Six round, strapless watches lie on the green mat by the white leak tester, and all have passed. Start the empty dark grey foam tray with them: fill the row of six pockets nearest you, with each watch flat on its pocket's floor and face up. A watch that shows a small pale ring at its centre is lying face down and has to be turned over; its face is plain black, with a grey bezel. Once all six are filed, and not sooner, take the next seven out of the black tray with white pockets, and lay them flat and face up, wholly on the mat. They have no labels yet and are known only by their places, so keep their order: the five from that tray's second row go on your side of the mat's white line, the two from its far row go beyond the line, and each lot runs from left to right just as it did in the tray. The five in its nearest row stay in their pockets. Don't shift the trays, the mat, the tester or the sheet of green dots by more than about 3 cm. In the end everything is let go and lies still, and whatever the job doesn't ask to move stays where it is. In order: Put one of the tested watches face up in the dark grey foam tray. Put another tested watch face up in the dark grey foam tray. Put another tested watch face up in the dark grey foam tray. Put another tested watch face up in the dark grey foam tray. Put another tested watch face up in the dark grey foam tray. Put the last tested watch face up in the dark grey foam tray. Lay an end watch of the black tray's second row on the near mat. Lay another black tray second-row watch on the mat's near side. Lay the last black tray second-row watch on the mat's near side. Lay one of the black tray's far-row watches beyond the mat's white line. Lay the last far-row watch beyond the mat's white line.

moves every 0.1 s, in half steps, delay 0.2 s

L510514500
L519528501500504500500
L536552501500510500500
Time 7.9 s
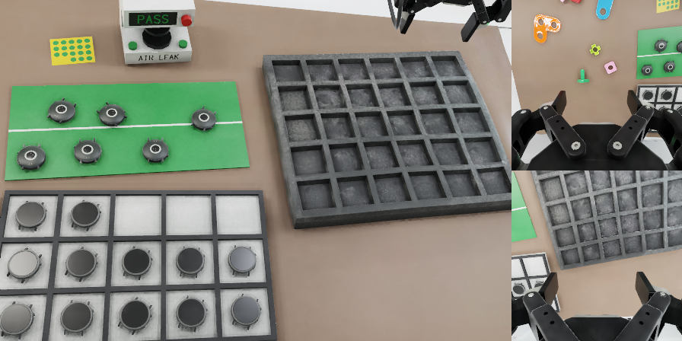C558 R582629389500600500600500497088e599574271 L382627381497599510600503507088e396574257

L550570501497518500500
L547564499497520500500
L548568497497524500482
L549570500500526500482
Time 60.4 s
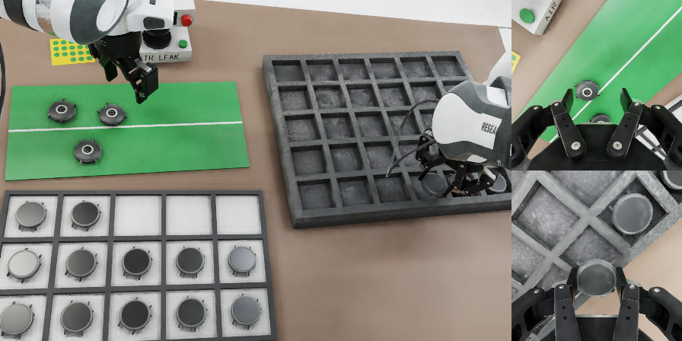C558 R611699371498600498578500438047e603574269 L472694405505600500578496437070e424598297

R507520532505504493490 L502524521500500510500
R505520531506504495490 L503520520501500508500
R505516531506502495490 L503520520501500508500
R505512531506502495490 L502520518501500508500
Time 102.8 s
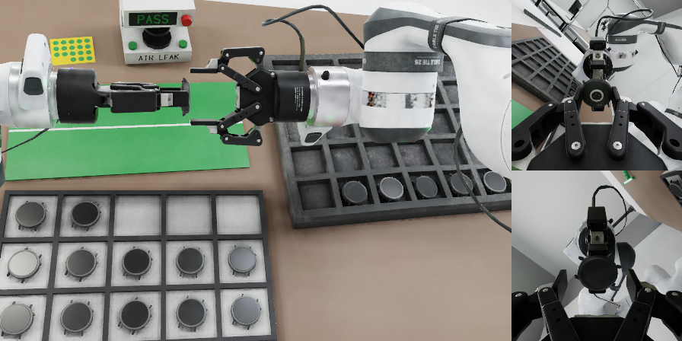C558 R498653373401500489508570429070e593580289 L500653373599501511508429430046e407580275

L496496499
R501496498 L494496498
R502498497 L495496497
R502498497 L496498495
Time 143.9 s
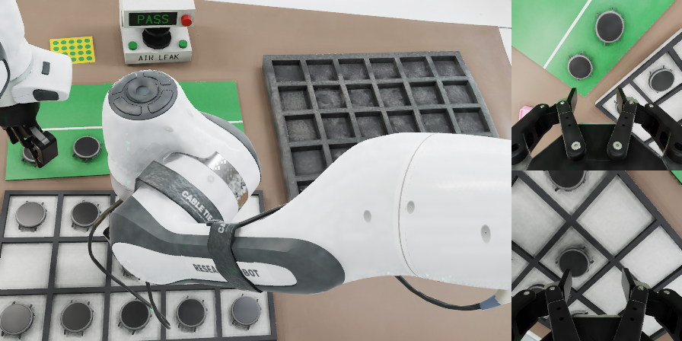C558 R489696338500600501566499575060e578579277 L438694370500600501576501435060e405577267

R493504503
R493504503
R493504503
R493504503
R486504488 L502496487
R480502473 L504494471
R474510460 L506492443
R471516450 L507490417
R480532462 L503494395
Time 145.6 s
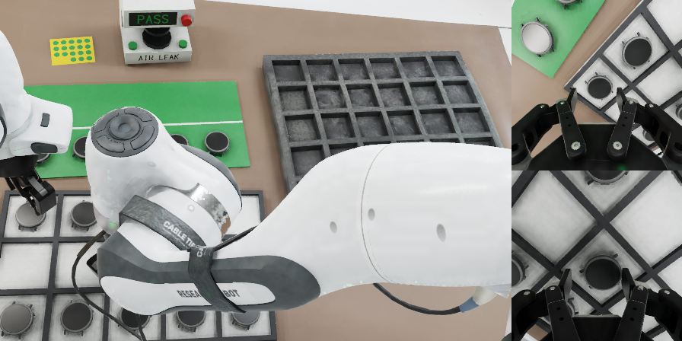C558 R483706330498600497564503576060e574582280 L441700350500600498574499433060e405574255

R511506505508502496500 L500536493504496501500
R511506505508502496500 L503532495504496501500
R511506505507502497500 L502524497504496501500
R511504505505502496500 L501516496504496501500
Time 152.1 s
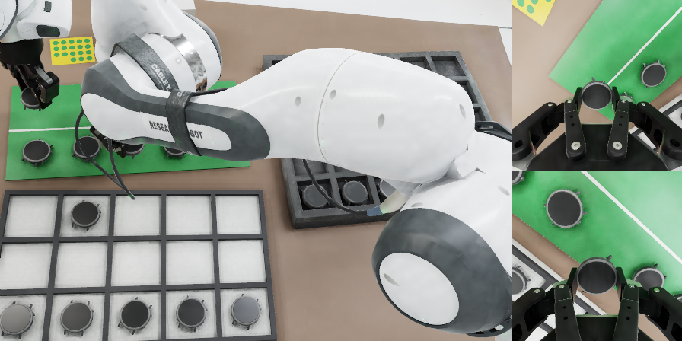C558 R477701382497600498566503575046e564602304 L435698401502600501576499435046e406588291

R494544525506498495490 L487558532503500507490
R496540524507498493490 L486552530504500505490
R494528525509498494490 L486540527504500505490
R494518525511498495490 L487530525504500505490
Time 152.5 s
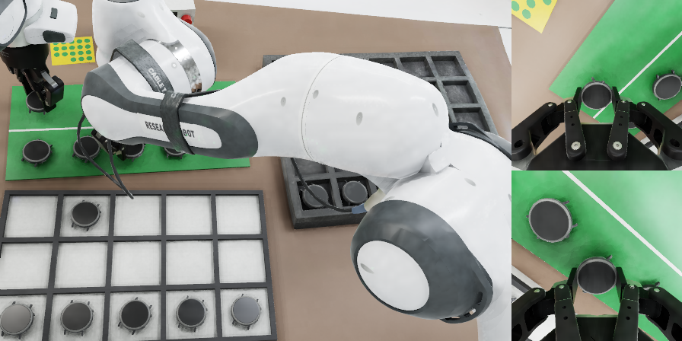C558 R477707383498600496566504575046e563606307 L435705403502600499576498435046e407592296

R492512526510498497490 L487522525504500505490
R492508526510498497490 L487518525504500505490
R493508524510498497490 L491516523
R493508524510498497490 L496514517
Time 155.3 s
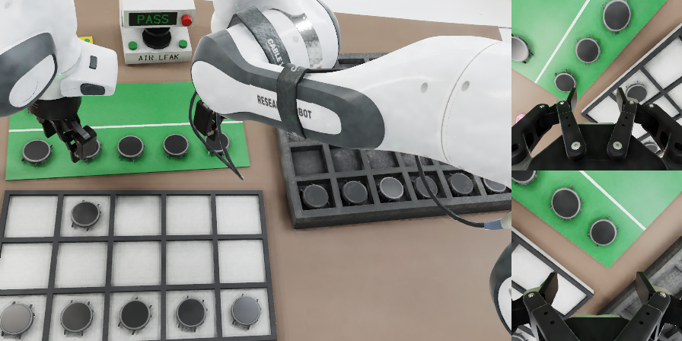C558 R521684384502600502566498575087e584582289 L454691369497600501575503434060e408578269

R572490450 L507516441499496494500
R563492452497498505500 L506514450499496494500
R561494455497498505500 L505516455499498494500
R557494457497498505500 L507514456499498494500
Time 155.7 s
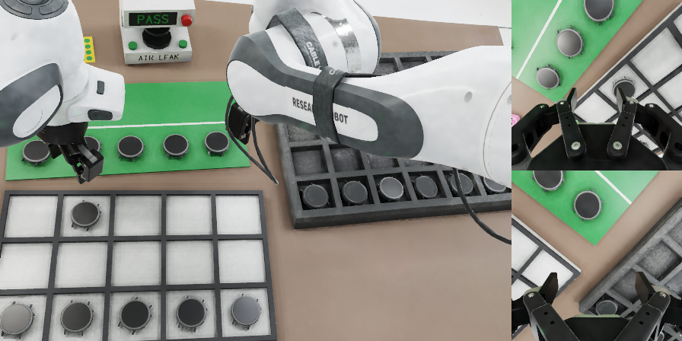C558 R531681382502600502566497575087e588579283 L456694363497600501575503434060e408577266

R549496459497498505500 L504510459499498494500
R542496458497498505500 L503506465499496494500
R536498459497498505500 L500502468499496494500
R536498459 L499498470499496494500
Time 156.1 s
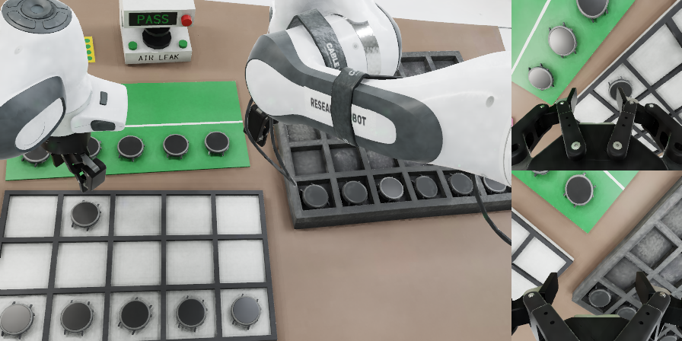C558 R537680381502600501566498575087e590577280 L457696361497600501575503434060e408577266

R535498461 L499498470499498494500
R535498461 L499498470499498494500
R535498461 L497496473
R528498461498498506500 L494496481
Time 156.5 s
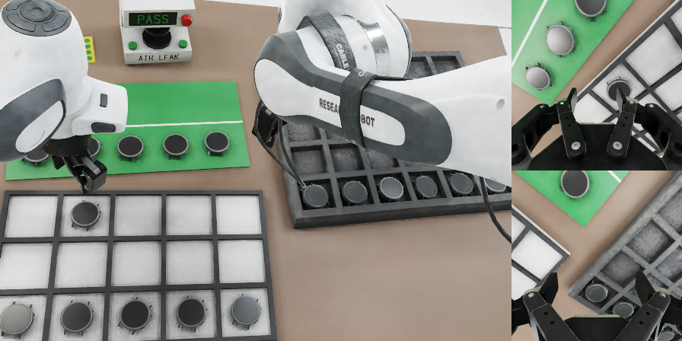C558 R540680381502600501566498575087e591577278 L457696360498600501576502435060e408577265

R522500462498500506500 L494494491
R516500463 L495498497
R515502464
R515502464 L502504504
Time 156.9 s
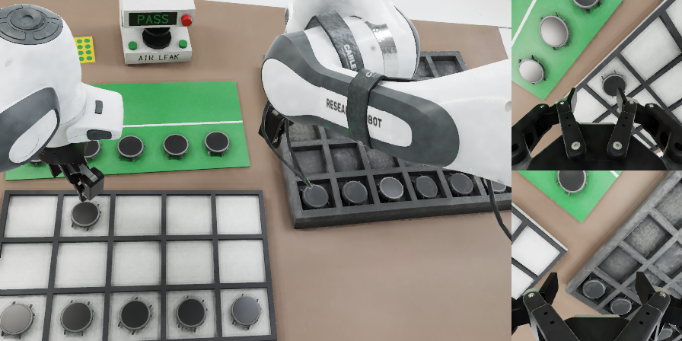C558 R542680380502600501566498575087e591576277 L456695357499600501577501436060e408576262

R514502466 L504504505
R516502467 L504504505
R514504470 L504504505
R508506479 L504504505
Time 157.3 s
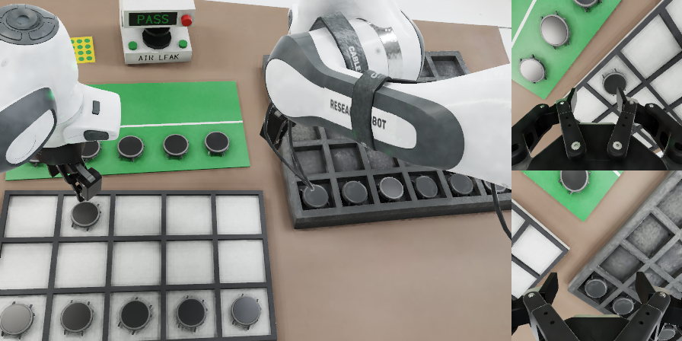C558 R543679378500600501566499575087e592576275 L456695357500600501576501435060e408576261

R502508487 L504504505
R498508496 L504504505
R495506504 L504504505
R495504507 L504504505
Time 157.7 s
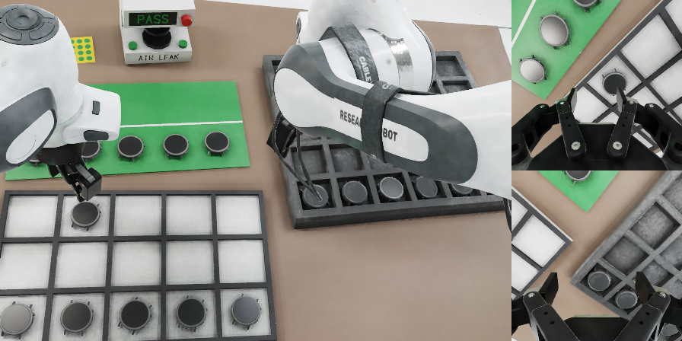C558 R544679375500600501566500575087e593575272 L456695357500600501576501435060e408576261

R495502507 L504502505
R495502507 L504502505
R495502507 L504500505
R495502507 L502498504
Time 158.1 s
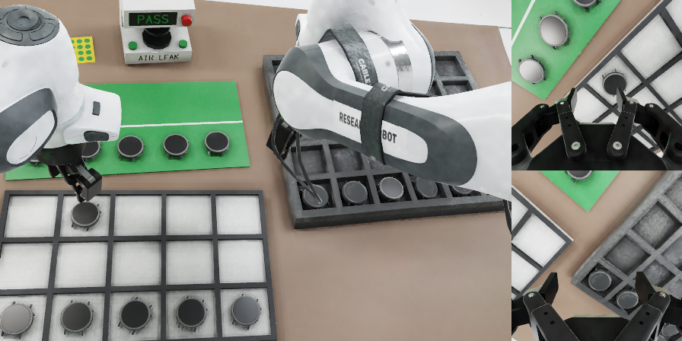C558 R544680375500600501566500575087e593575272 L456696357500600501576501435060e408576262

R497502508
R497502508
R497500508
R495500507
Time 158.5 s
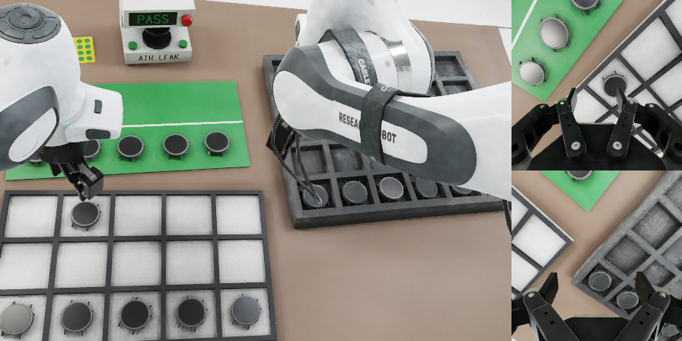C558 R544680375500600501566500575087e593575272 L457696358500600501576501435060e408576262

R497498505
hold
hold
hold
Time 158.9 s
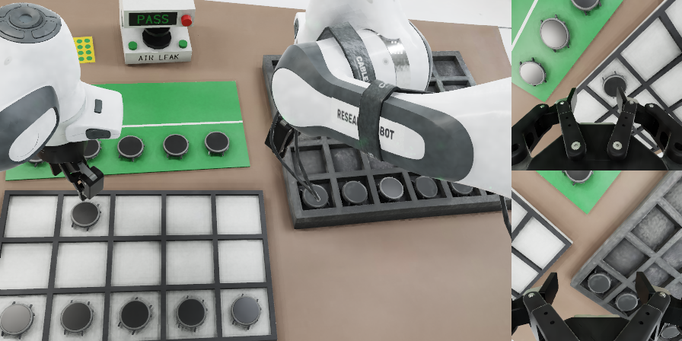C558 R544680376499600501566500575087e593575273 L457696358500600501576501435060e408576262

R502500497
R502500497
R502500497
R502500497
R502500497
R502500497
R502500497 L509500487
R502500497 L520500472
L530508460
L536518449
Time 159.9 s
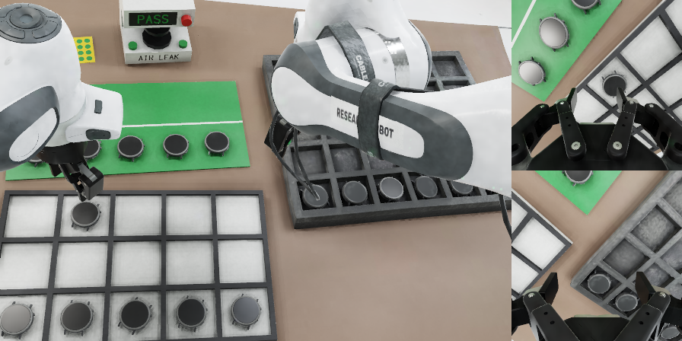C558 R544680376499600500566500575087e592575273 L457696357500600500576500435060e408576262

L524534456
L512548469
L503552482506494499500
L500552493506494499500
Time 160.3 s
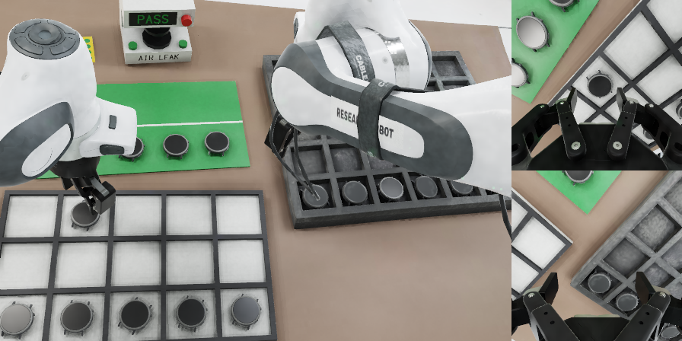C558 R544680376499600500566500575087e592575273 L462699351500600499574500433060e409576262

L501546496504494501500
L501538498504494501500
L502526501504496501500
L500518500504496501500
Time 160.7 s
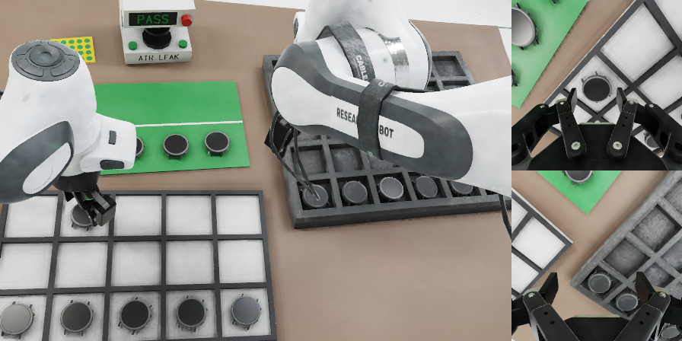C558 R544680376499600500566500575087e592575273 L462704350500600499575499434060e409577264

L500512500506496502500
L499510502506496502500
L499508502506496502500
L500510500506496502500
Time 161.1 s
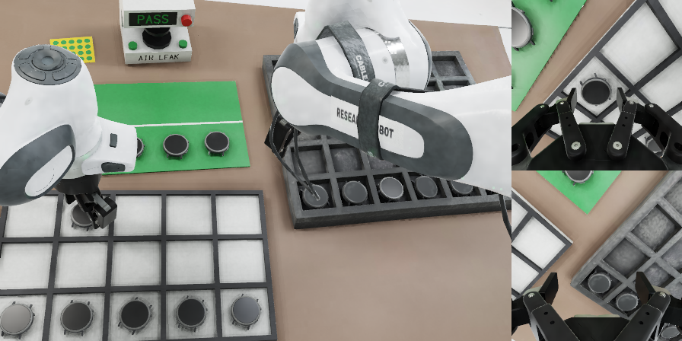C558 R544680376499600500566500575087e592575273 L462705350500600498575499434060e410577265

L498508499
L498508499
L497504500502500501460
L497502500502500501460
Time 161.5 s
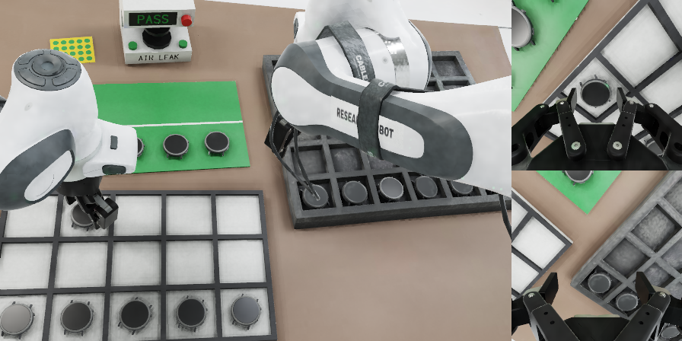C558 R544680376499600500566500575087e592575273 L462707350500600500576500435060e410577265

L496500502500500500460
L497500500500500500460
L499490502500500500460
L499480502500500500460
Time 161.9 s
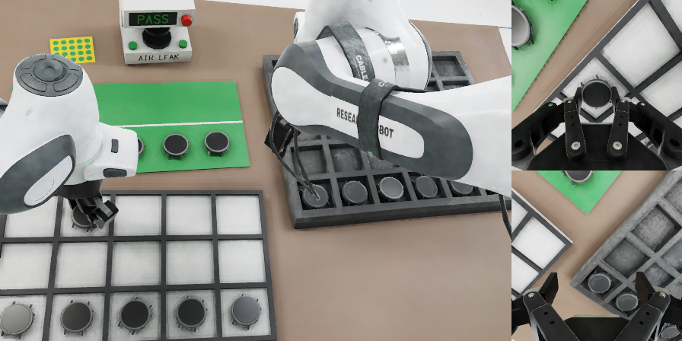C558 R544680376499600500566500575087e592575273 L462707350500600501576501435046e410577265

L499464502
L499448502
L497440500
L497434498
L497446493
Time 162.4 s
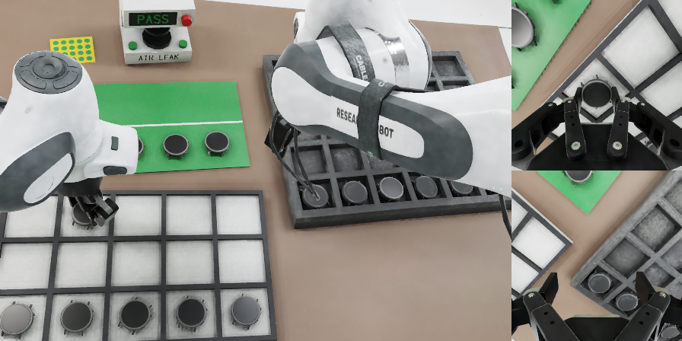C558 R544680376499600500566500575087e592575273 L462705351500600502576501435046e410577264

L499460492
L500472490
L500478490
L500480490
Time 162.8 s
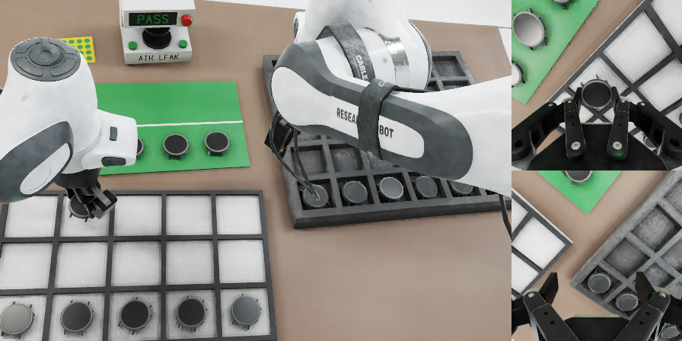C558 R544680376499600500566500575087e592575273 L462700352499600503576502435046e409576261

L503480492
L503484495
L503490495
L501496498
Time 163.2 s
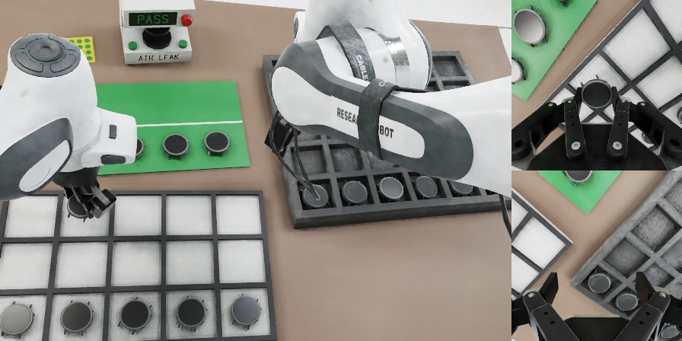C558 R544680376499600500566500575087e593575273 L462698351499600501577502436046e408576260

hold
L500504500
L500504500
L500504500
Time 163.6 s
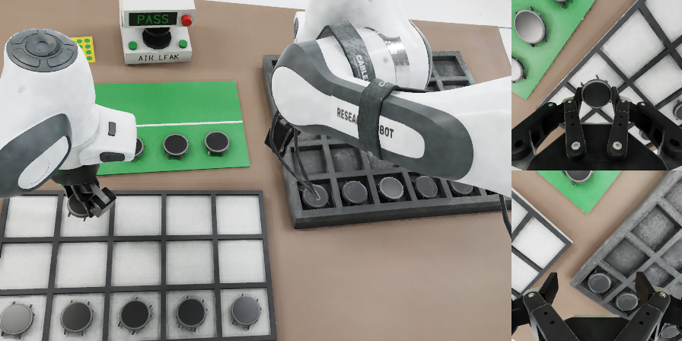C558 R544680376499600500566500575087e593575273 L462697350500600501576501435046e408575259

L500504500
L500504500
L500504500
L500504500
L500504500
L500490507
L498474513
L496460541
L493450566
L494456564
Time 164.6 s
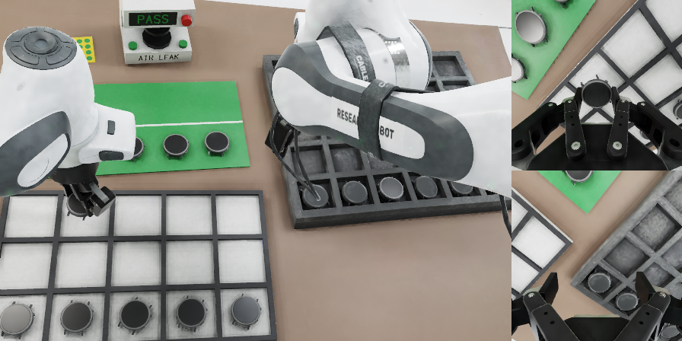C558 R544680376500600500566500575087e593575273 L461696351500600501576501435046e408575259

L492472577
L493488590
L492498605
L495506587
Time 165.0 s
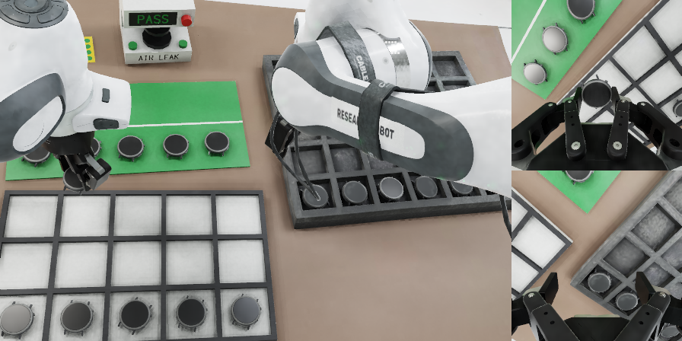C558 R544680376500600500566500575087e593575273 L460688360501600502576500435046e408576262

L493512593
L490514598
L486512610501502506490
L485510590500502507490
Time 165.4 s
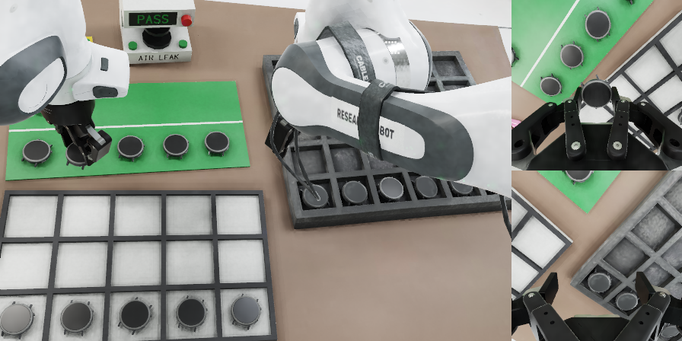C558 R544680376500600500566500575087e593575273 L459688371503600500576498436046e409578270

L485516594500502507490
L484520599501502508490
L483522611501502508490
L485520590501502508490
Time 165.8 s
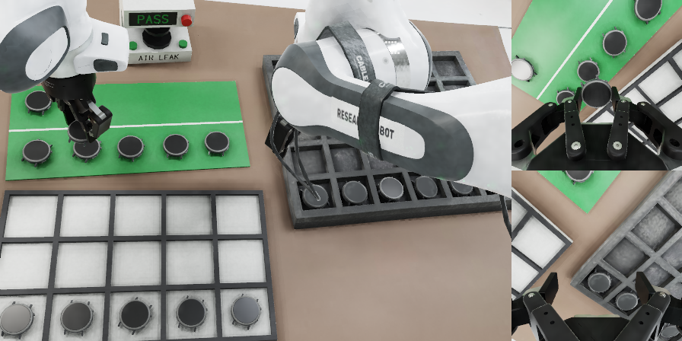C558 R544680376500600500566500575087e593575273 L458689382503600500576497435046e410582279

L486528593501502508490
L484534596503502507490
L482540605503502507490
L483532586501502508490
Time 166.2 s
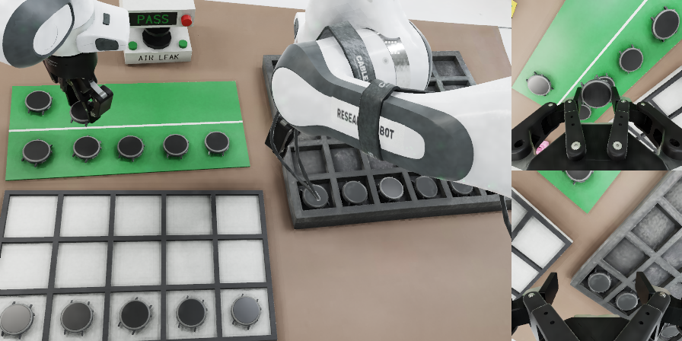C558 R544680376500600500566500575087e593575273 L457692393503600500576497435046e411587288

L485546585501502508490
L486558583501502508490
L488552570503502510490
L488556555503500510490
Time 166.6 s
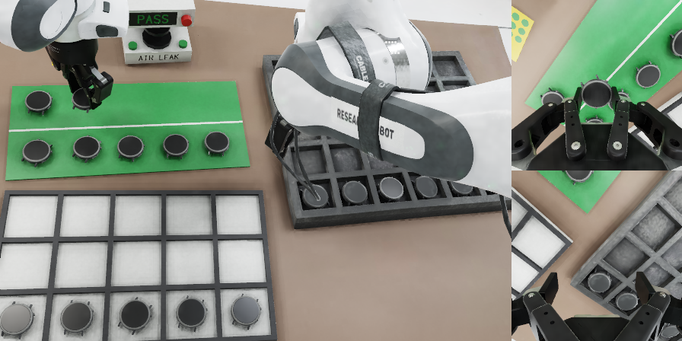C558 R544680376500600500566500575087e593575273 L455697403504600500576497435046e411593296

L491558540503500510490
L493552531504502508490
L492546529506502509490
L492530529507502507490
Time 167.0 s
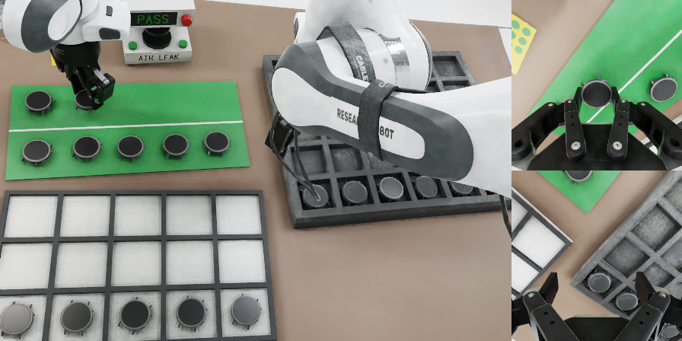C558 R544680376500600500566500575087e593575273 L455705406503600498576496435046e412598302

L492518526507502507490
L492510526507502507490
L492508526507502507490
L492508526507502507490
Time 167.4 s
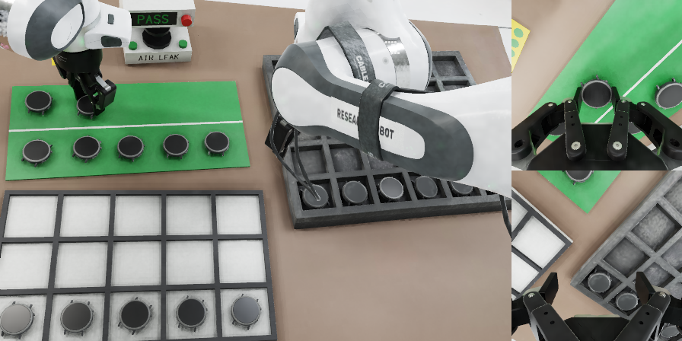C558 R544680376500600500566500575087e593575273 L455708406503600498576496435046e413600303

L492508526507502507490
L495508521505500506515
L498508516504500505515
L501506508502498504515
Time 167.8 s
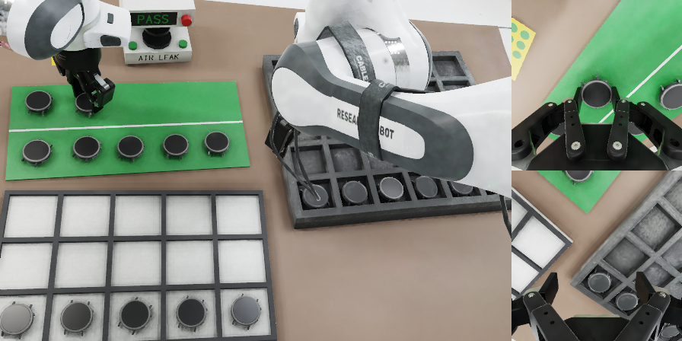C558 R544680376500600500566500575087e593575273 L454708408501600500575499434046e413600304

L502502504502498501510
L502484501
L500470497
L489444495
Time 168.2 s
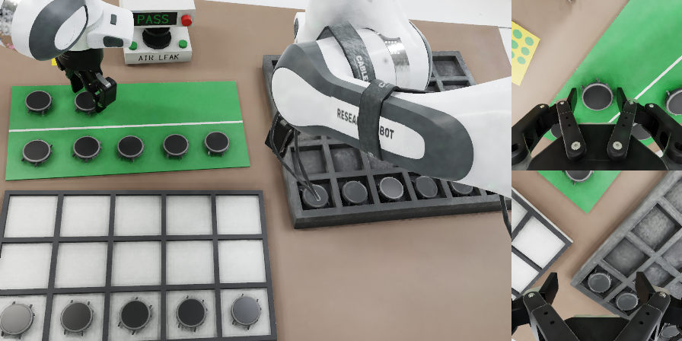C558 R544680376500600500566500575087e593575273 L454709410500600501575500434060e413601304

L479424488
L451402475496498502527
L428388464496498502527
L403388456494498501526
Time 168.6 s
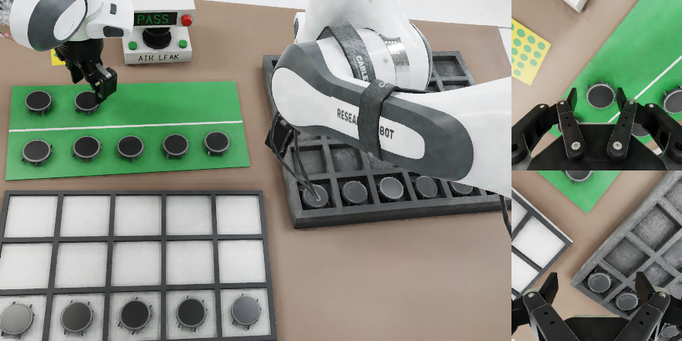C558 R544680376500600500566500575087e593575273 L453702412500600503575502434062e412599303

L389396449494502498514
L400422444494504498500
L424448441493504495500
L448468442493504495500
